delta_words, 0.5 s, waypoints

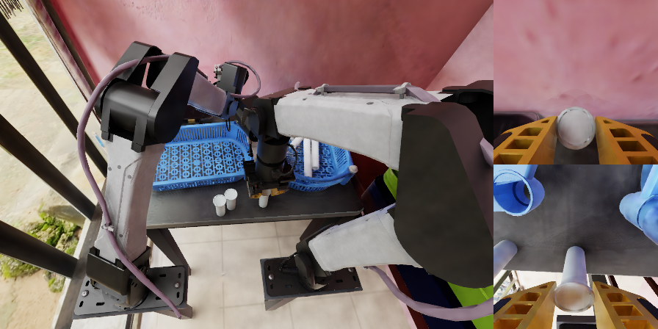R 68 468 274, 2 100 -3, 98 -2 17, 29. L -52 470 634, -12 52 85, 99 2 13, 30. Camera 494, 4 80 60, 100 -5 0

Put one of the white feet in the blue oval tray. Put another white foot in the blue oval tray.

R left 34 up 86 away 76 tipaway 2 ccw 32 tipleft 2 close 10 L left 99 up 85 near 127 tipaway 1 ccw 9 close 11
